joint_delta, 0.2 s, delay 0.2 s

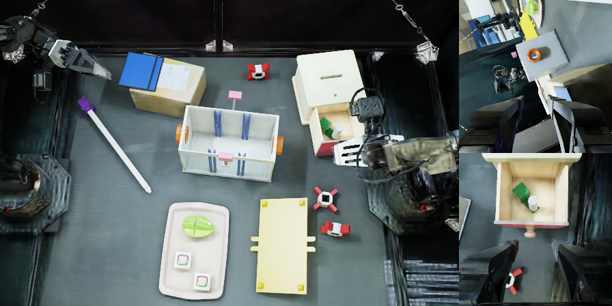R joints 4 -39 61 -29 69 98, 84 -318 120, 46 5 -89, 13 -99 1, 45. L joints 90 21 26 -60 99 -108, 264 274 155, -49 -84 -21, 39 0 -92, 30. Camera -308 -24 1066, 37 0 -93, 0 -100 0

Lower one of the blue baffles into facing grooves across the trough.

R504498492500501498501 L539612560321452417499
